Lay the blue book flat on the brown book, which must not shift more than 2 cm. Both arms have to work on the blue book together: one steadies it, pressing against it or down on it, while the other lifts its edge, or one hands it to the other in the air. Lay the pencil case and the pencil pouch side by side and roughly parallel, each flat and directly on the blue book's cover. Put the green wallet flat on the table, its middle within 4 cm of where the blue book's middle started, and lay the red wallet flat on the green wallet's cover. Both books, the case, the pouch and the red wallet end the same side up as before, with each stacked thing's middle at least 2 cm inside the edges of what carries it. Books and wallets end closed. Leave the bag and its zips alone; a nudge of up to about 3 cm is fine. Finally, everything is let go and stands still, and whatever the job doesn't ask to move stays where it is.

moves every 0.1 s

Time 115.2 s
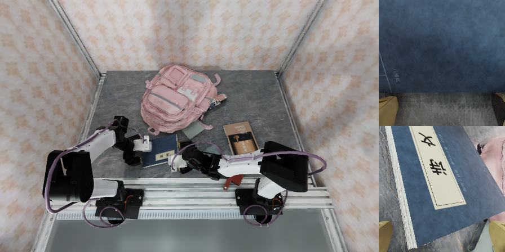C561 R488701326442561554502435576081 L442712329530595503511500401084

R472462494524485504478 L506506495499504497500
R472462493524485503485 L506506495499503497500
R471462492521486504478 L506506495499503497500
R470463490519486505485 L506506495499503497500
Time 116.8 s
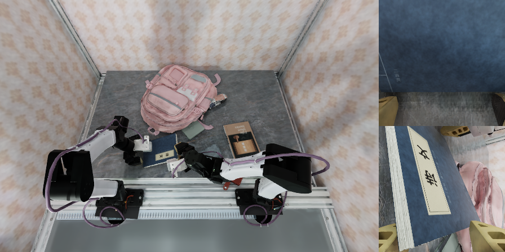C561 R485694326436549559487418555050 L442712329532595503510500401084

R473483492513478493500 L503506495
R471481494515477493500 L502506495
R471481496515477494500 L502506495
R471483496515477494500 L502506495
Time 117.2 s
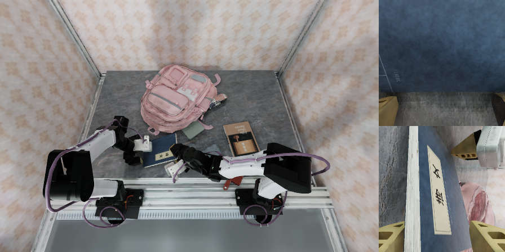C561 R480693323430551549468415542050 L442712329532595503510500401084

R472486496514477493495 L502506495
R473491494514476492495 L502506495
R477492495512479493493 L502506495
R480492495511481495500 L502506494
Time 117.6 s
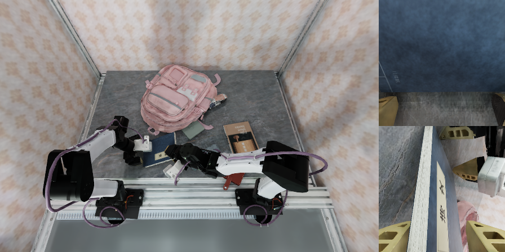C561 R476692322426554539453416527042 L443712329532595503510500401084

R481491496510483496494 L502506495
R481491496509483497500 L502506495
R483491498512481498487 L499504494
R485492500514480498489 L497502494
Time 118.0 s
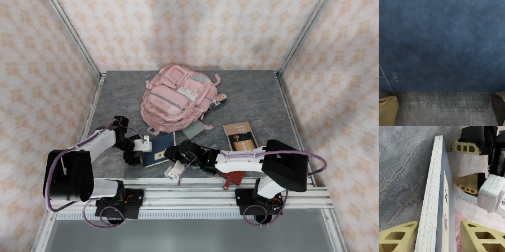C561 R474692321424556531445418513030 L443712329532595503510500400084

R489492506512486499468 L493500494
R492493513509493500473 L489498493
R492488512506497501486 L486489494
R497493509503500498488 L487481492
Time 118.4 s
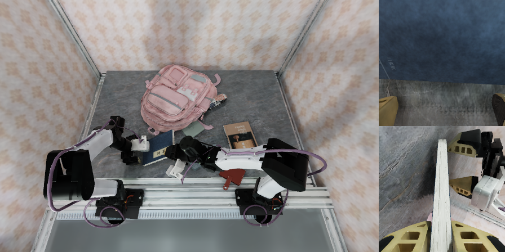C561 R473690322421554528445417503014 L439712329533594504510500401084

R496478507503500499488 L487469492498502500500
R496465506503501499488 L489459494
R497466506 L493466493
R496470506504501502490 L498478489498502500500
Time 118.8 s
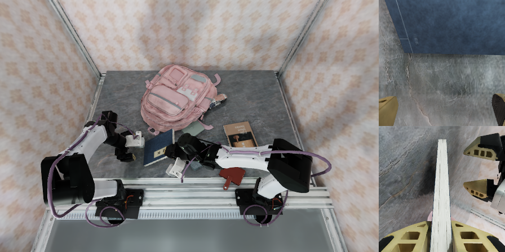C561 R474688322423558527441420504014 L436704331532594506510503401084

R493474507505501504490 L501489485496502500500
R491474508505501506490 L501491488497501500500
R491474508505501506490 L500491491
R491474508505501506490 L500491493
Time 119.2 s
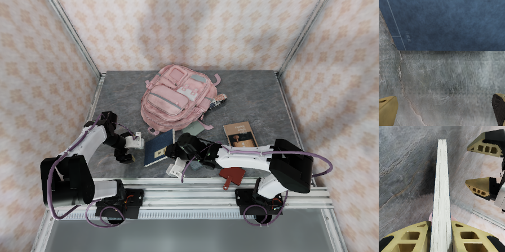C561 R474687322424560527439421505014 L436703328533594502509499400084

R491475508505501506490 L500492494
R492477507505501506490 L500494497
R495483506504501505490 L500497499
R497491504503500503490
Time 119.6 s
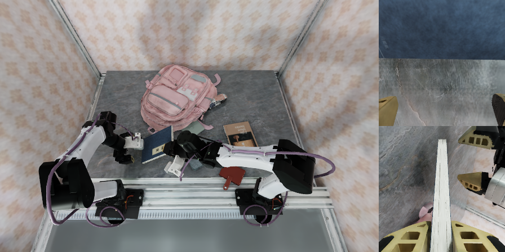C561 R473682323423556529442419503014 L436701327533594502508499400084

R497495503
R497496502
R497496501
R497496501
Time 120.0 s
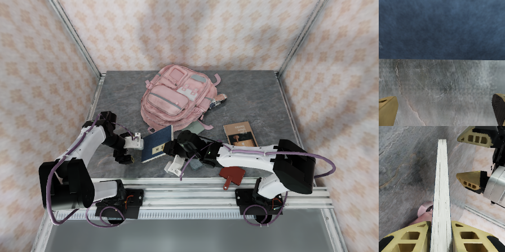C561 R472682324422555529442418502014 L436701327533594502508499400084

R497498501
R498499500
hold
hold
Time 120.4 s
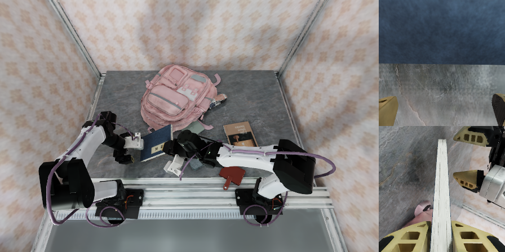C561 R472681324421554530444417501014 L436701327533594502508499400084

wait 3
R500502500
R500502500
R500502500
R500502499
R515499496500505499490
R529496493499510498490
R543494490499515497490
R541500489497513496490
R544509489496514494490 L508495506502501504486
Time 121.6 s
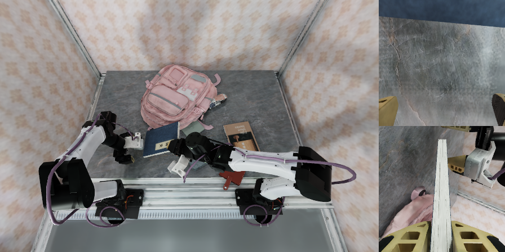C561 R479672323422549540448414503014 L436701327532595502508499400081

R550518492495516491490 L517490511505502507486
R558521491494518490490 L524486516507503510492
R548520492495515491490 L518489514506500508500
R541519496495514492490 L517489512506502507493
